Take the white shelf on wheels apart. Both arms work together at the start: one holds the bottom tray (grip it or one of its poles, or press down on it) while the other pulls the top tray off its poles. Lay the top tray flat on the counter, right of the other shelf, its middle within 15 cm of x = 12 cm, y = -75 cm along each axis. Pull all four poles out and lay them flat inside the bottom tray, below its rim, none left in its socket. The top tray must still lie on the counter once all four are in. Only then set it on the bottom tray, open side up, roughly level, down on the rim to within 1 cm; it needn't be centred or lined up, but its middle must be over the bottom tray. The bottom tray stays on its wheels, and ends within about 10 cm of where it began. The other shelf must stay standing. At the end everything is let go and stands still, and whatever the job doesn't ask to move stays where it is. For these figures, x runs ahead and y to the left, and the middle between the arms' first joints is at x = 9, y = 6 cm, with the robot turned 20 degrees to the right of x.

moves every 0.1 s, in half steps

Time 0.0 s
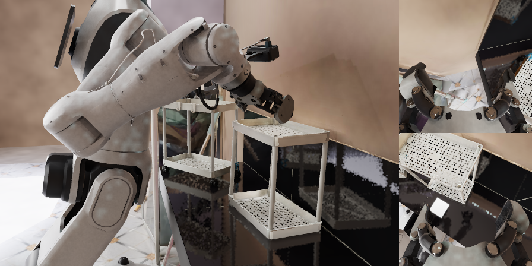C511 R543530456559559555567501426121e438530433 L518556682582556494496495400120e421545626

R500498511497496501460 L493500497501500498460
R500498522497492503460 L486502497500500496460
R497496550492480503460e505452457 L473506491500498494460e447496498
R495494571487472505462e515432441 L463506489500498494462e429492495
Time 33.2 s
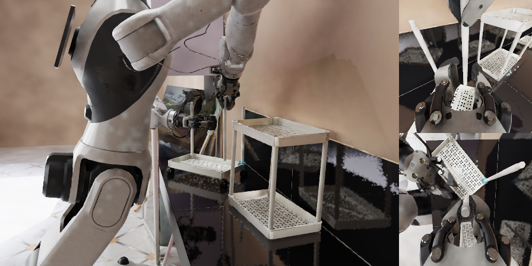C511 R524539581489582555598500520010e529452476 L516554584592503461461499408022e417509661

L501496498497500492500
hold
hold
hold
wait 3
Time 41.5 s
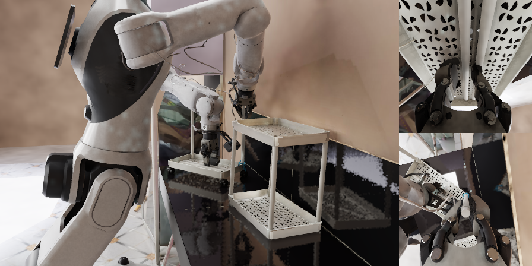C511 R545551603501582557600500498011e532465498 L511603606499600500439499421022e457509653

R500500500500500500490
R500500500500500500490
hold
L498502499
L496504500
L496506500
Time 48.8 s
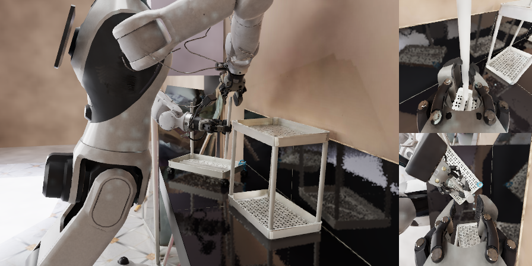C511 R530535588489582555598500520037e530454480 L531560592591511460460499408011e424510661

R501458503 L469520544521504539490
R504472502 L457526530529508551490
R502486501 L449526509532512554490
R502492501 L449526503536512556490
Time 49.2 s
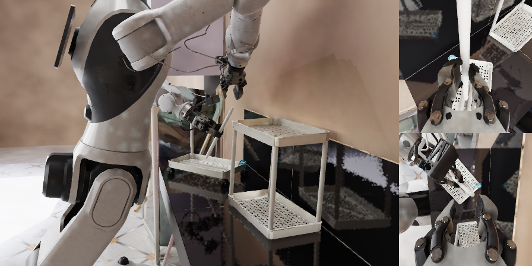C511 R530530588489582556598500520037e529452479 L521569598576554463455502411011e420498666

L448524496535512557490
L451522497533512557490
L455522494531514556490e557526493
L455524494534514555490e577540486
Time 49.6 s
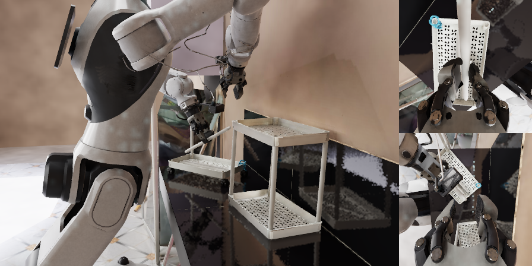C511 R530530588489582556598500520037e529452479 L508576599539589477446502416011e429498665

L461536495532512554490
L463548496530510553490
L479558498525506538490
L493564495519504527490
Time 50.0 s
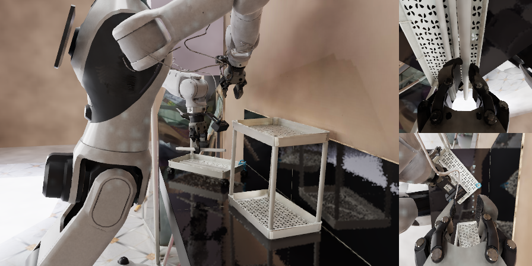C511 R530530588489582556598500520037e529452479 L501587599506600495441500419011e446506660

L496552498512502518490
L501534498507500509490
L500516500e521492496
L499506497e513486501
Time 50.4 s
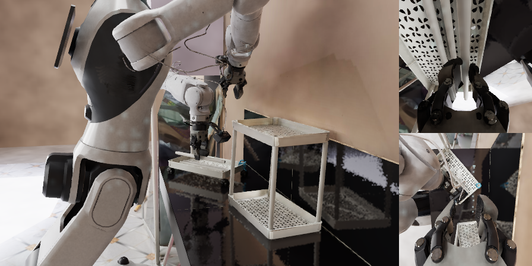C511 R530530588489582556598500520037e529452479 L500593598499600500441499419011e452508656

hold
hold
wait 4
L500514500
L500526500
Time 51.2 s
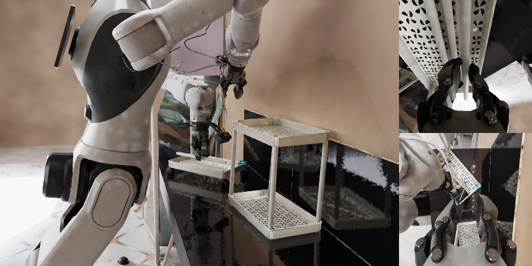C511 R530530588489582556598500520037e529452479 L501594598500600500441500419011e453508656

L496540500
L496546500
L496538500e509502495
L496526500e512494498
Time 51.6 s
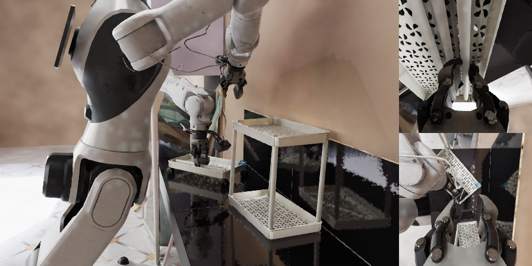C511 R530530588489582556598500520037e529452479 L501602598499600500441499419011e454510654

L498512504
L499504502
hold
hold
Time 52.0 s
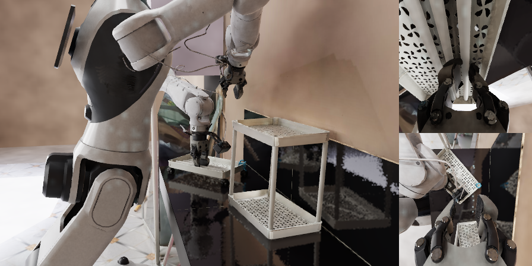C511 R530530588489582556598500520037e529452479 L501603598499600500441500419011e455509654

R500500500500500500463 L500500500500500500514
R500500500500500500463 L500500500500500500512
R500500500500500500477 L500500500500500500509
hold
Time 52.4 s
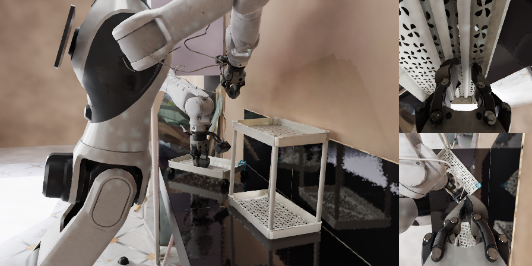C511 R530530588489582556598500520000e529452479 L501603598499600500441500419021e455509654

hold
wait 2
L500488500
L500476500
L500448504498500495500
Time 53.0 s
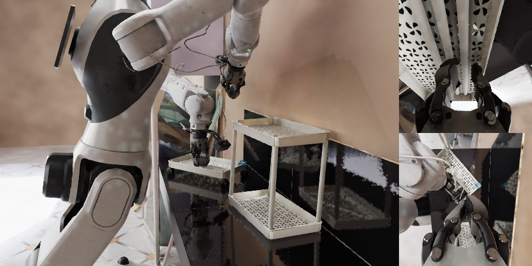C511 R530530588489582556598500520000e529452479 L500599598499600500441500419021e453507656

L499428508497498492500
L489428521489492474500
L477436534479488457500
R495508507 L457452547475484451500
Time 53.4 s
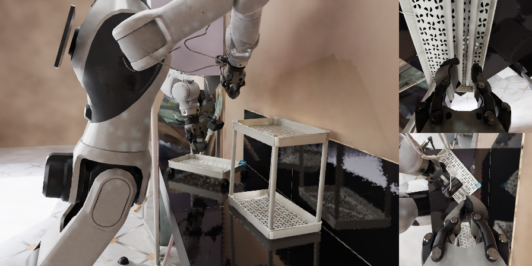C511 R530530588489582556598500520000e529452480 L499585603524596489447504415021e435497664

R490514513500504500500 L451460551474482446500
R477534530498508499500 L443466555474480448500
R465550544497510501500 L441470554474480448500
R451572558497512501500 L442474556474480448500
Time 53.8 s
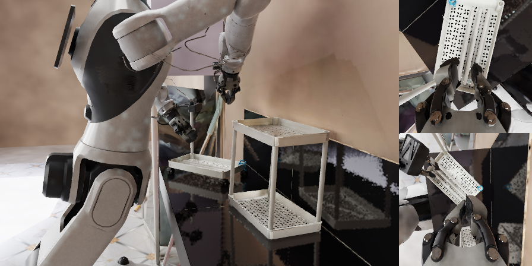C511 R526537595494583556599499512000e530455488 L492576613565573477461506408021e404481665

R447584567497516501500 L440476557474480448500
R446600564495512502500 L444480568474478446500
R452608560497510501500 L448482574475478444500
R464620550497506501500 L457492584480476444500
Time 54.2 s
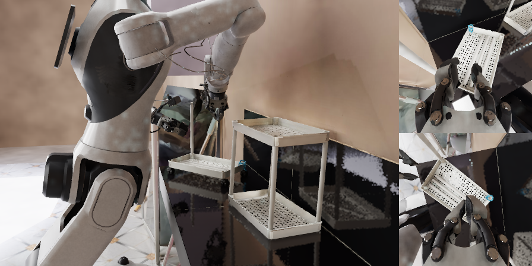C511 R517557608499584555600499502000e530465506 L485569626591535479477502403021e399477663

R469628544497502501500 L467500586483476446500
R479628537 L481508574490480457500
R478628532 L492516562496484468500
R485610526 L499510539498488480500
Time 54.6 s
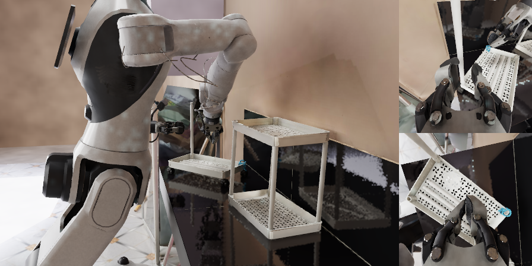C511 R514579615500584555600499501000e527480517 L483569640599505491491500400021e406489665

R485592522 L498510521498494488500
R489560515e474528537 L498504510498498495500
R492540510e476508531 L498504504
R501516507
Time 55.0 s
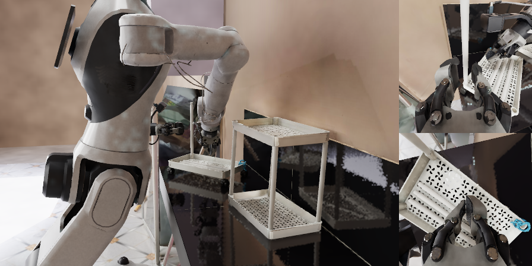C511 R512592618499584554600500501000e523488525 L483570643600500493493499400021e408493665

R501506503 Le490502498
Le490502498
hold
hold
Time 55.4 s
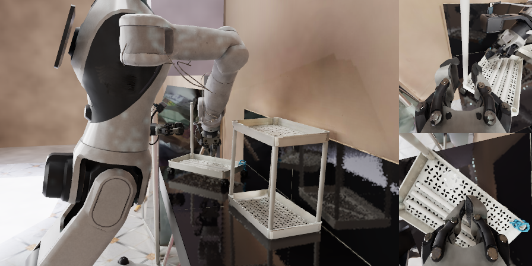C511 R512593618500584554600500501000e522488525 L483570643600500493493499400021e407493665

hold
hold
hold
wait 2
R502510501 L512500498500500500517
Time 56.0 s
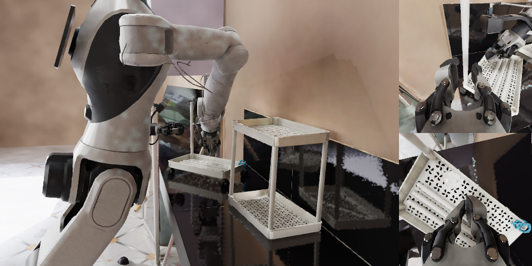C511 R512593618500584554600500501000e522489525 L483570643600501493493499400025e407493665

R502522501 L523500496500500500517
R498538499 L545496495501500498510
R498546499 L561496493
R499538497 L554494494
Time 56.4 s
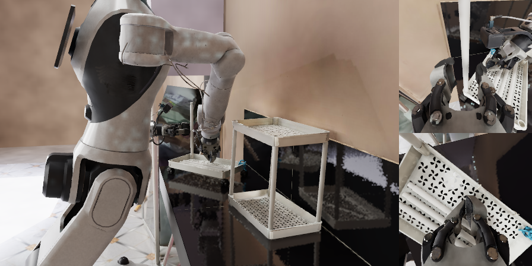C511 R512600619499584555600500501000e520492528 L491571642600501493493499400038e409495665

R501526498 L541494495
R503512499 L522498498
L509496499
hold
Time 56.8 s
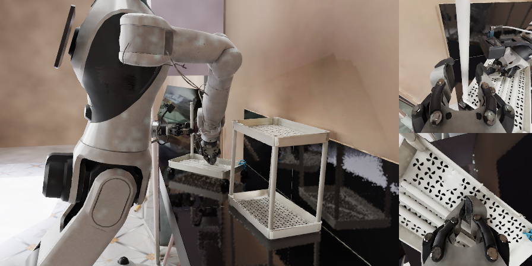C511 R512603619500584554600500501000e518492530 L495570642600501493493499400038e410496665

hold
hold
R501502498 L503498499500500500463
R499502497 L503500499500500500463
R499504497 L500500500500500500477
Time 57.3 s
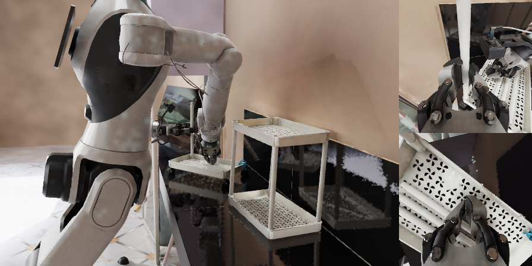C511 R512603619500584555600500501000e518492530 L495570642600501493493499400011e410496665

R498504495 L500500500500500500491
R498506495 L500500500500500500491
R496508494 L501500498500500500490
R497506492 L502494501
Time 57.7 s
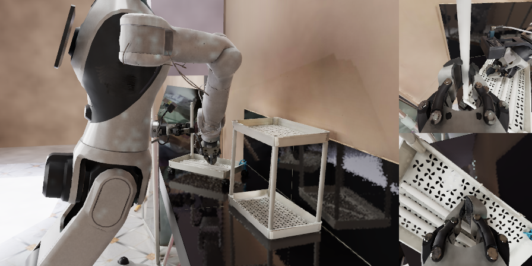C511 R512603619500583555600499501000e517492530 L495570642600501493493499400011e410495665

R497506492 L504490502
R497506492 L506484502
R497508492 L506480502
R497508490 L506476502
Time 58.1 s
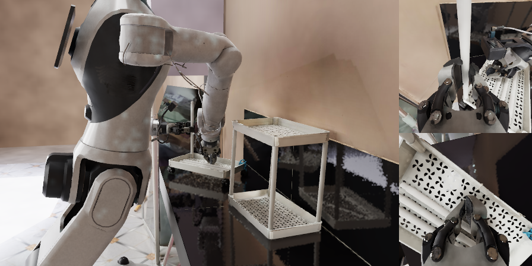C511 R512602619500583556600499501000e517492531 L495569643600503493494499400011e409493665

R497510490 L506470500
R498512488 L504460500
R499512487 L503452497499500493491
R501508487 L504448495499500491491
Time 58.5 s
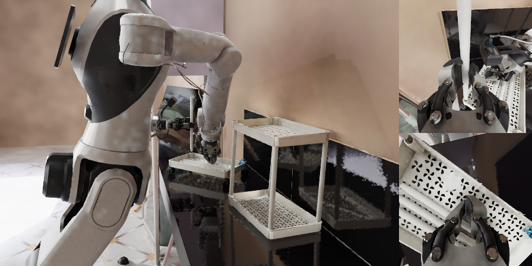C511 R512602619500583555600499501000e517491531 L495563642600502494494499400010e407489665

R499496497 L502456494
R501480503 L499480497
R499470502 L501492498
R502444494
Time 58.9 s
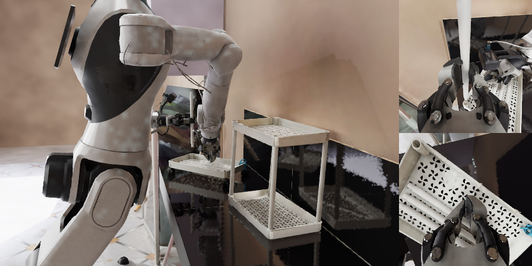C511 R512598619499584554600500502000e518487530 L495559642600500494494499400010e405487665

R508420490
R524392479
R535378467503498499500
R546370461e534408423 L502500494502506505491
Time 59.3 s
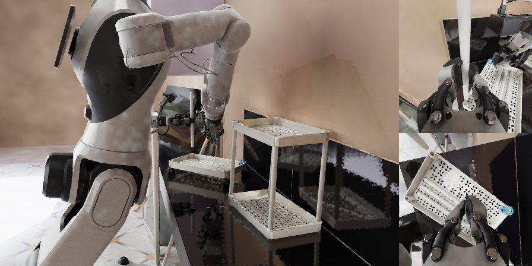C511 R516577613499584554600500502000e523470521 L495559642600501493493499400010e405486665

R547370459503498499500e528416414 L505500487502510512491
R544368460 L511498474504516523491
R544368460503498499500 L517498459507524531491
R546372452 L524500452513530542491
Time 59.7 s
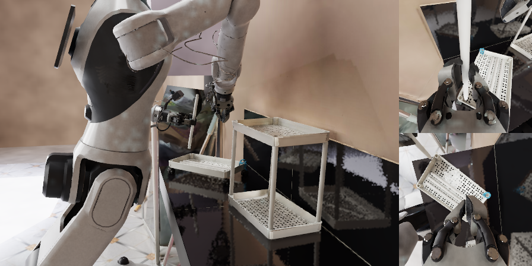C511 R525552604497584555600501504000e526454504 L497562635595524478478500403011e401479664

R547376444 L531506446517532552491
R545392426501506498500e494450392 L536508450523528555491
R543406410503510499500e493462380 L539514453527524556491
R536432391503514499500 L542518456530522558491
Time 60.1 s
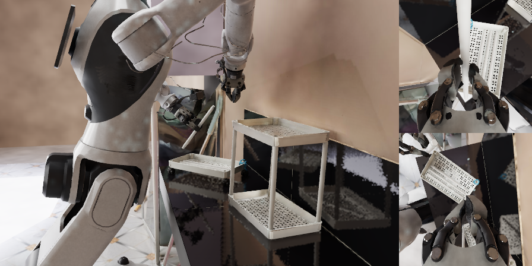C511 R534532587500583555600500499000e524444483 L502568626569567471460502409011e401476664

R533450382501516498500 L547522454532522559491
R526472372498518499500 L547528454533522561491
R525484370500520500500 L549534455535522562491e660622505
R521494368500520500500e462528366 L550544458535520562491e681624481
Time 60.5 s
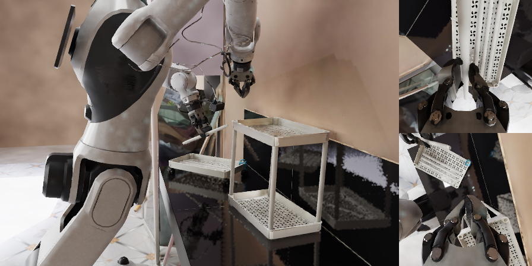C511 R539527564507584554599500488000e518441460 L507574620535592482448504415011e419490667

R521494368500520500500e454542364 L544558455533516561491e692608453
R518494371502522501500 L531570465521510543491e643568451
R520494372500522500500 L518576482512504522491
R520494372500520500500 L502562501509502515491
